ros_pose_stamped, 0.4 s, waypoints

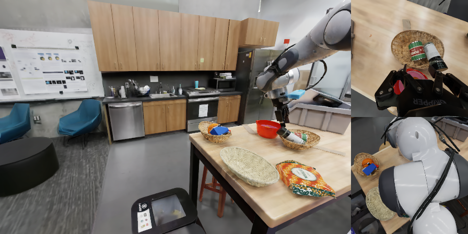R 448 -393 106, -35 -15 -93, -25 97 -6, 74. Camera 63 500 414, 85 -42 -33, -45 -89 -1
pose: {position: {x: 0.4479, y: -0.3934, z: 0.1057}, orientation: {x: 0.117, y: -0.974, z: 0.053, w: 0.185}}
gripper: {position: 0.0743}

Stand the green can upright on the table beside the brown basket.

pose: {position: {x: 0.4163, y: -0.3950, z: 0.1042}, orientation: {x: 0.269, y: -0.926, z: 0.074, w: 0.254}}
gripper: {position: 0.0755}
